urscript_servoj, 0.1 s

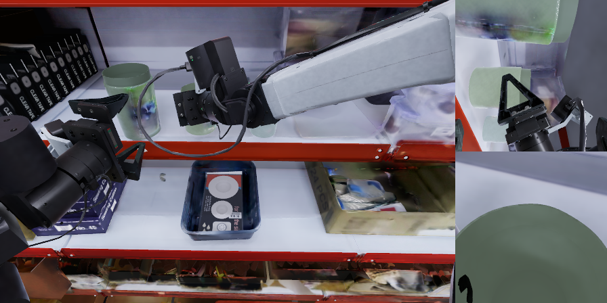R joints 51 111 79 6 24 11, 404 81 82, 83 38 -40, 42 -91 0, 82. L joints -40 36 10 26 -25 -92, 259 186 115, 97 -26 0, 1 4 100, 98. Camera -73 6 332, 77 2 -64, 2 -100 0
servoj([0.8907, 1.9399, 1.3813, 0.1031, 0.4236, 0.1991]) # right
rq_move(41) # right
servoj([-0.7048, 0.6328, 0.1659, 0.4610, -0.4437, -1.6082]) # left
rq_move(1) # left

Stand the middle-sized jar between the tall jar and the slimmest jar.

servoj([0.8901, 1.9503, 1.3375, 0.1458, 0.4227, 0.2000]) # right
rq_move(148) # right
servoj([-0.7196, 0.6292, 0.1721, 0.4496, -0.4564, -1.6092]) # left
rq_move(0) # left
